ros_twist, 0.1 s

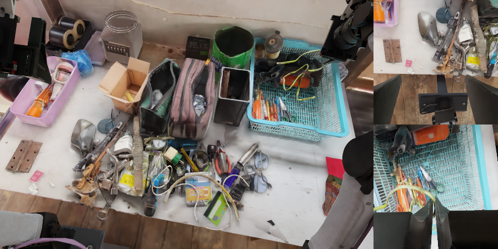R 526 -348 283, 61 -22 -76, -28 -96 5, 3. L 280 340 369, 49 -2 -87, -2 -100 1, 87. Camera 5 7 726, 50 1 -87, 11 -99 5

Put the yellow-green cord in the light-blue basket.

right_twist: {linear: {x: 0.067, y: -0.054, z: -0.103}, angular: {x: -0.06, y: -0.04, z: -0.01}}
right_gripper: {position: 0.000}
left_twist: {linear: {x: 0.000, y: 0.000, z: 0.000}, angular: {x: 0.00, y: 0.00, z: 0.00}}
left_gripper: {position: 0.087}
